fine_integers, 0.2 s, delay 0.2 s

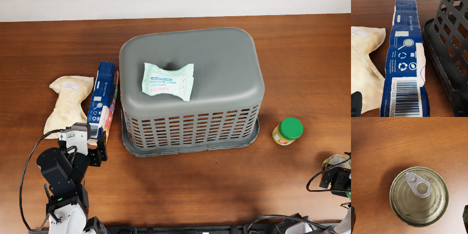R 166 -425 83, 59 -18 -78, -26 -97 2, 95. L 287 279 97, 89 -12 -45, -13 -99 1, 79. Camera 24 34 895, 36 0 -93, -2 -100 -1
16614,-42480,8273,28477,-3639,9848,9473,28698,27890,9743,26088,-1579,16050,7903

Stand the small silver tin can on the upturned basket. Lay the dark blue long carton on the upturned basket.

15681,-42913,6939,28587,-4818,9422,9516,28698,27915,9718,26113,-1558,16044,7786
